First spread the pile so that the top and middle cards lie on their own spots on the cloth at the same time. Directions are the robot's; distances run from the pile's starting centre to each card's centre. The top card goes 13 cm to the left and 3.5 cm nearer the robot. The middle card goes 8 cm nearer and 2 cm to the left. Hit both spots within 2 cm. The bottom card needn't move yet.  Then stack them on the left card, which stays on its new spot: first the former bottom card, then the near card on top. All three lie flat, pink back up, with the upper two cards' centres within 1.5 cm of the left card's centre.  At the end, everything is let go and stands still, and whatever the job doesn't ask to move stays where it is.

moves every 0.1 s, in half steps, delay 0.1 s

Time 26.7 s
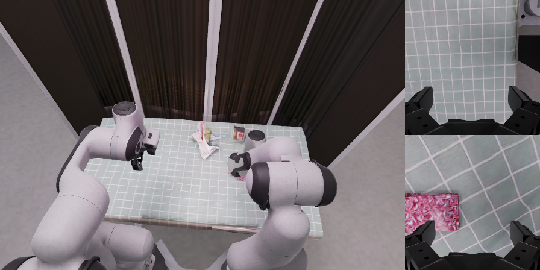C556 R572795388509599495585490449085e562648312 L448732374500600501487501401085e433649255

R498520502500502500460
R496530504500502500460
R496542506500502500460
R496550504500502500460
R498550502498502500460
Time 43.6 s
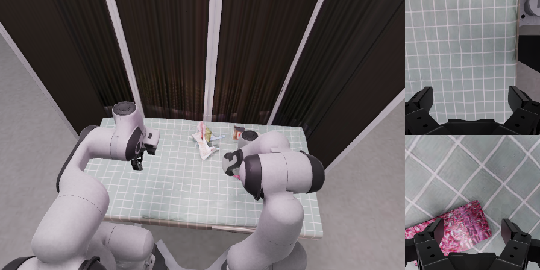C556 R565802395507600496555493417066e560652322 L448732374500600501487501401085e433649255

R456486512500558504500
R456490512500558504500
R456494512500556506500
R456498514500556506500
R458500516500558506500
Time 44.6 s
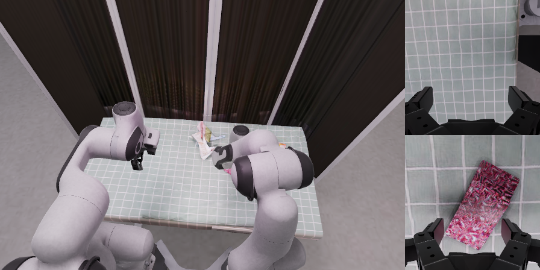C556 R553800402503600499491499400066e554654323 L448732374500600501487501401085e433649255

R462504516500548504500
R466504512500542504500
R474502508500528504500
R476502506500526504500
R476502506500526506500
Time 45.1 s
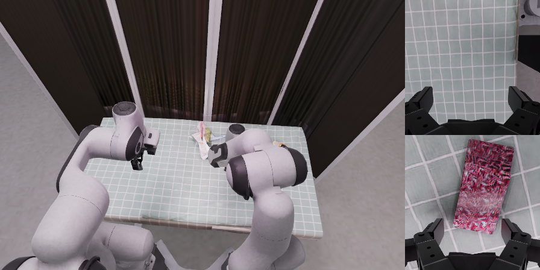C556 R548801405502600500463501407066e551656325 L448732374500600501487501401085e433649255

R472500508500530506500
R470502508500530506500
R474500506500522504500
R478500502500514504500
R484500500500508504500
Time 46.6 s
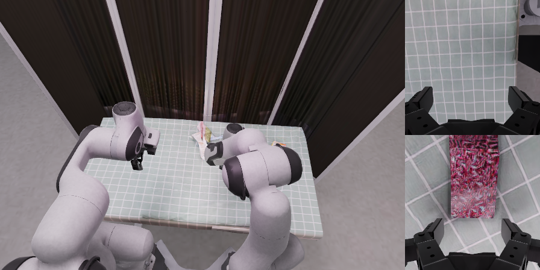C556 R544802406500600500447500415066e548656326 L448732374500600501487501401085e433649255

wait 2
R500508498
R502514498498502500500
R502520498
R502522500
R502520502
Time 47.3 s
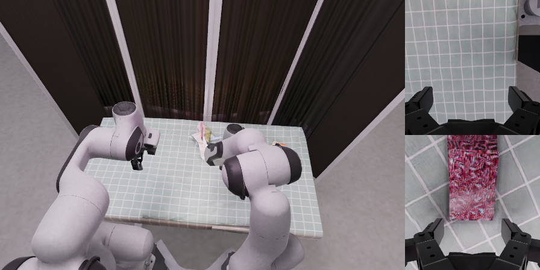C556 R544803406500600499446500416066e548657327 L448732374500600501487501401085e433649255

R500518506
R500516508
R498514508
R498512508
R498510508
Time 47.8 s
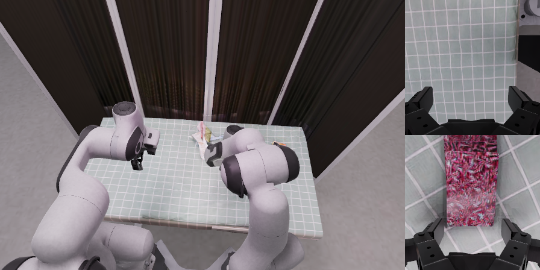C556 R545806405501600498446499416066e547658328 L448732374500600501487501401085e433649255

R498508508
R496506508
R496506508
R496504508
R498504506
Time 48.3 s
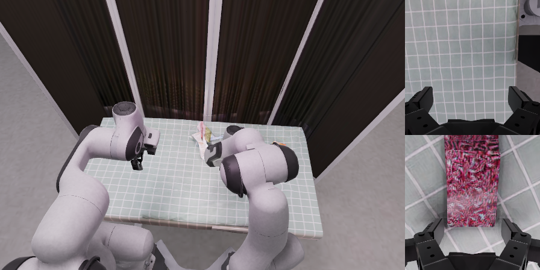C556 R544806406501600499446499416066e547659329 L448732374500600501487501401085e433649255

R500504504
hold
hold
hold
hold
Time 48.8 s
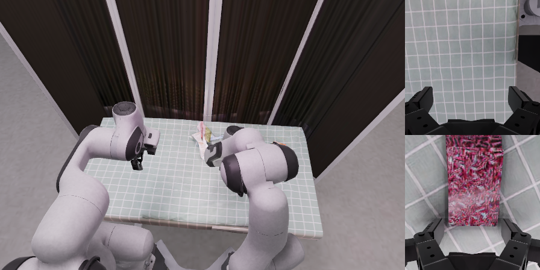C556 R544807406500600499446500416066e547659330 L448732374500600501487501401085e433649255

hold
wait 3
R500498498500502500488
R500498498500502500488
R500498498500502500490
R498500496
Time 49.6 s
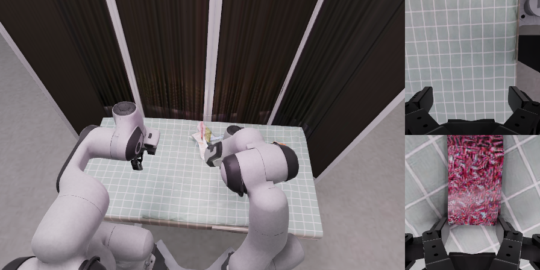C556 R544807407500600500446500416054e548659330 L448732374500600501487501401085e433649255

R498500496
R498500496
R498500496
R498500496
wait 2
R500496496
R500492496
R500484496500500500492
R500478496500500500492
R490468494500500500491
R482462488500500500492
R456458478500500500492
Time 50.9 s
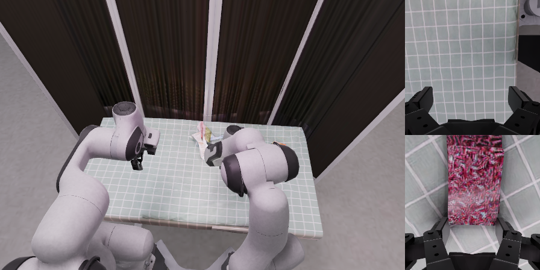C556 R544806407500600500446500416052e548659329 L448732374500600501487501401085e433649255

R436460468
R436464466
R430472462
R432478462
R444484466
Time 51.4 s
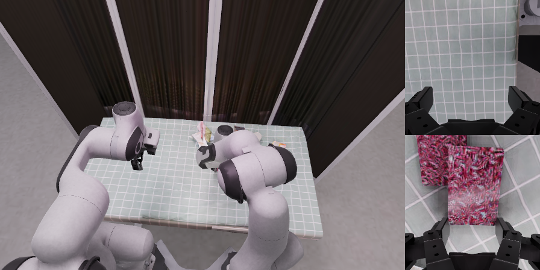C556 R531802403499600500445499417052e544656325 L448732374500600501487501401085e433649255

R450488468
R460490472
R466492478
R474492482
R480492486502496496490
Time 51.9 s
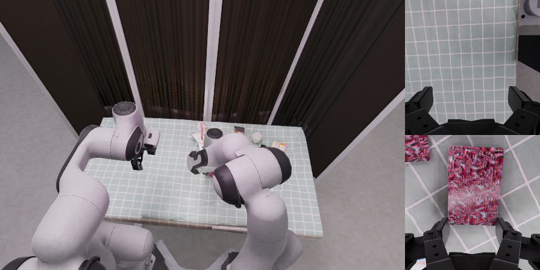C556 R520803398498600499445498417052e541656323 L448732374500600501487501401085e433649255

R486492488502496496490
R492492492504496496490
R500498496504496496490
R504504498504496496490
R508508500504498496490
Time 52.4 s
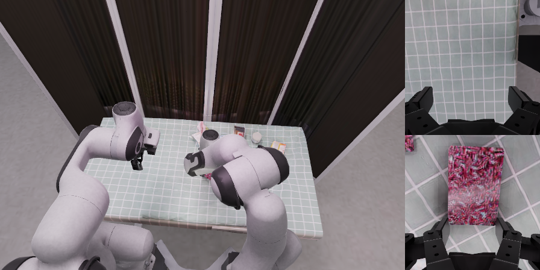C556 R516803396498600498445497417052e539656322 L448732374500600501487501401085e433649255

R508512502504498496490
R506510504504498496490
R506508504504498496490
R506506506504498496490
R506504506504496496490
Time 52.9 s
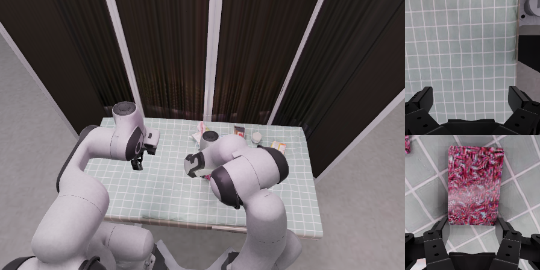C556 R516804395498600498445498417052e539656322 L448732374500600501487501401085e433649255

R506502506504496496490
R506502506504496496490
R506502506
R504502504
R504502502
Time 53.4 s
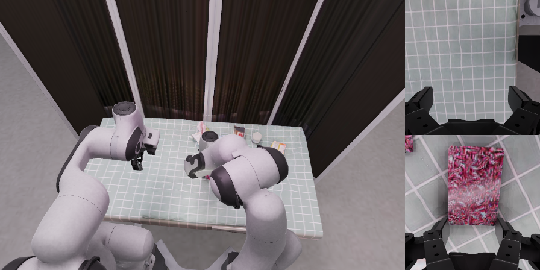C556 R516804396499600499446499416052e539656322 L448732374500600501487501401085e433649255

R504502502
hold
hold
hold
hold
hold
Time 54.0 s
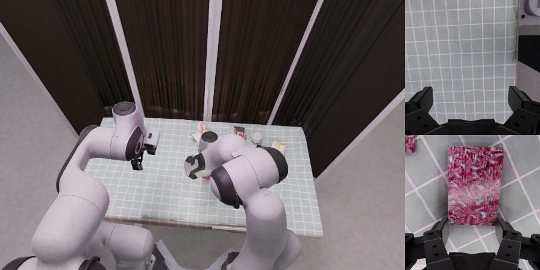C556 R517805396500600500446500416052e539657323 L448732374500600501487501401085e433649255

hold
R498504500
R498510500
R498512500
R498514500
R498512500
R496508500
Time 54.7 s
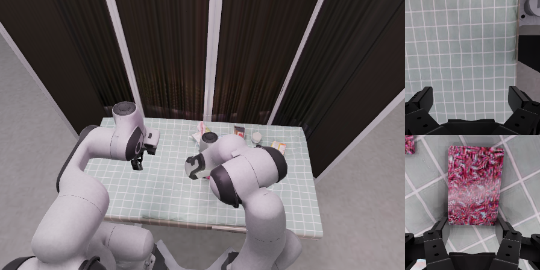C556 R517806396501600500446500416052e539657323 L448732374500600501487501401085e433649255

R496504500500500502514
R496502502500500502514
R496500502500500502514
R496500500
R496500500
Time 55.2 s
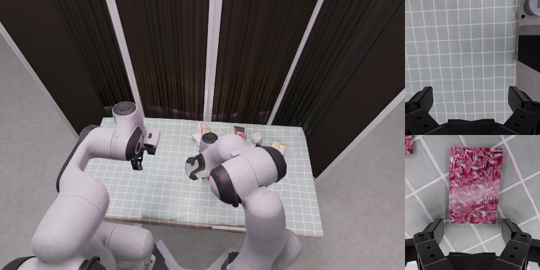C556 R517807396501600500446500416066e539658324 L448732374500600501487501401085e433649255

R496500500
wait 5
R498480502
R498460502
R528456508
R558454512
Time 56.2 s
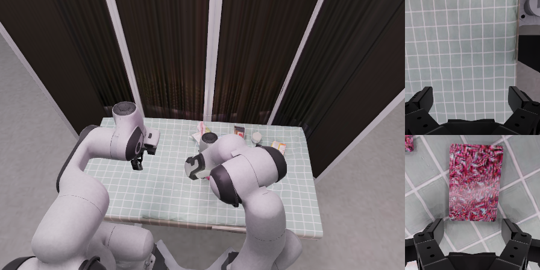C556 R517806396500600500446500416066e539658324 L448732374500600501487501401085e433649255

R580458512
R596468512
R598476508496496500500
R588482502
R560484494
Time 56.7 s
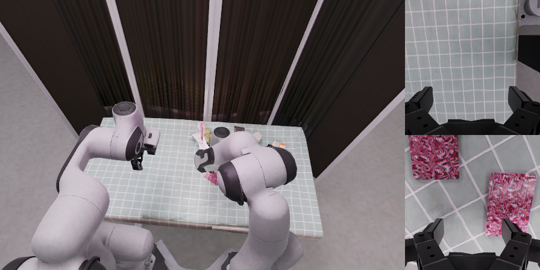C556 R529802402500600502446501416066e544656324 L448732374500600501487501401085e433649255

R548486492
R538488492
R534488492
R534490492
R530492492
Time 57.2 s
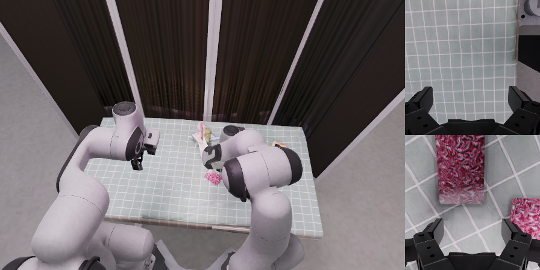C556 R540802404500600501447501415066e548656325 L448732374500600501487501401085e433649255

R526492492
R522492492
R520494492
R520494492
R518494492
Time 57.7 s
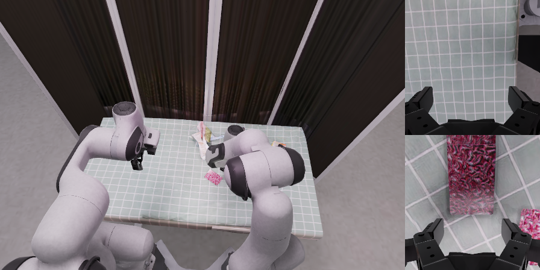C556 R545802405500600501447501415066e550656325 L448732374500600501487501401085e433649255

R512494492
R508494492
R502494490
R502494490
R502494490
R502494490
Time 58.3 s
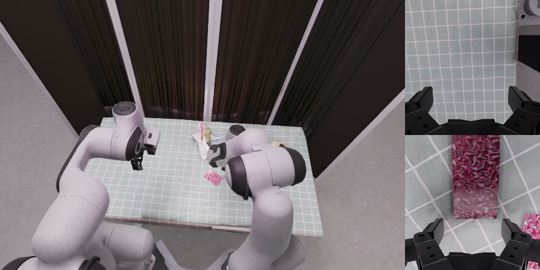C556 R547802405500600501447501415066e550656325 L448732374500600501487501401085e433649255

R500494492
R500494496
R498492498
R496492498
R496494500
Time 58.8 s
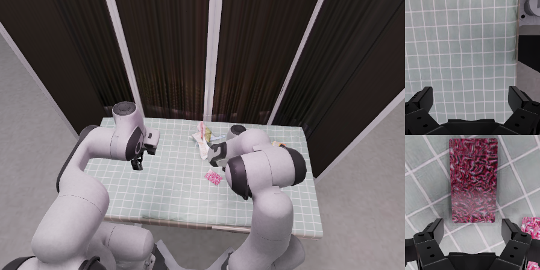C556 R547802404500600500447499415066e550656325 L448732374500600501487501401085e433649255

R496496500
hold
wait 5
R500510498500498498500
R500518498
R500520498
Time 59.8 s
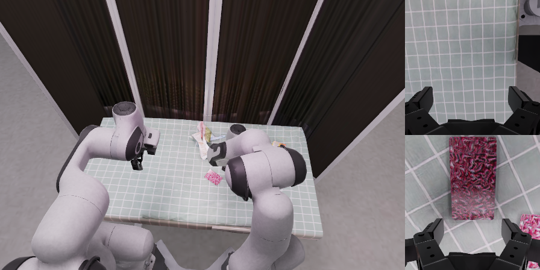C556 R547801404500600500447499415066e550655325 L448732374500600501487501401085e433649255

R500524500
R500528504
R500532506
R500532508
R500530510
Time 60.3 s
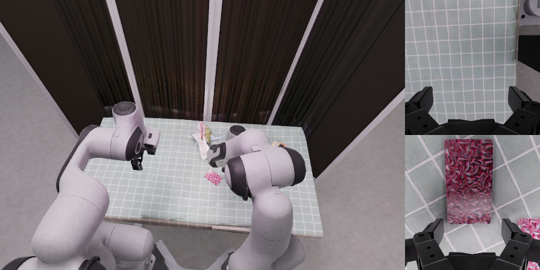C556 R547803403500600498448499415066e550656325 L448732374500600501487501401085e433649255

R498528512
R496526512
R496522514
R496520514
R496518514
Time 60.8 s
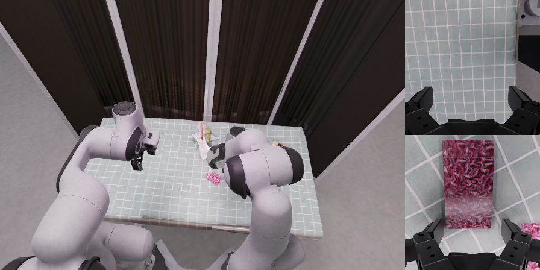C556 R547805402500600498448499415066e549657327 L448732374500600501487501401085e433649255

R496518514
R496518514
R496516512
R498512510
R500506510
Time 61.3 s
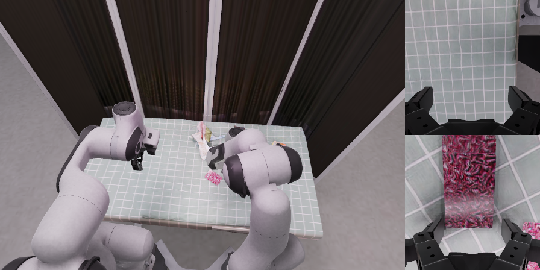C556 R547807403501600500448500415066e549658328 L448732374500600501487501401085e433649255

R502500508
R504498504
R502496500
R502496498
R500496496
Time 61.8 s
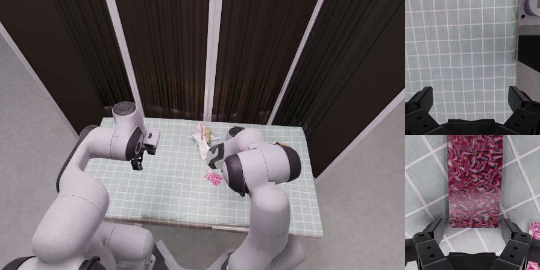C556 R547808404501600500448500415066e549659329 L448732374500600501487501401085e433649255

R498496496
R498496496
R498496496
R500496496
R500496496
R500496496
R500496496500500500488
R500496496500500500488
R500496496500500500490
R502502496
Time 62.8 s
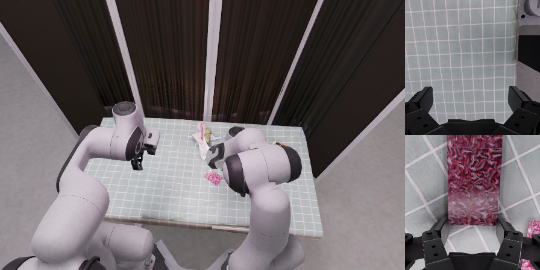C556 R547807405500600500448500414054e549658329 L448732374500600501487501401085e433649255

R502502494
R502502496
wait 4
R502498498
R502494498
R502486498500500500492
R502480498500500500492
R500470490500500500491
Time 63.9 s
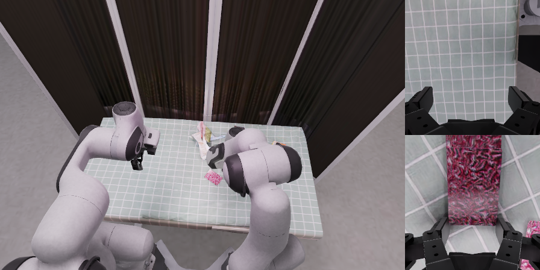C556 R547807404500600500448500415052e549658328 L448732374500600501487501401085e433649255

R498462484500500500492
R494460458500500500492
R490462432500500500492
R486466418
R486476418
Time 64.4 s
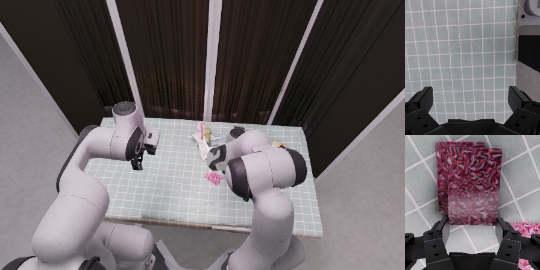C556 R546803398499600499448499414052e550654323 L448732374500600501487501401085e433649255

R486484430
R490492444
R492496458
R494496470
R494496478
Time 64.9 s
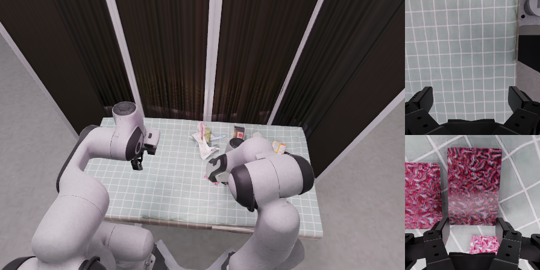C556 R544802385499600498448498414052e551650316 L448732374500600501487501401085e433649255

R494494486
R494498494
R494502502
R494506506
R494510508
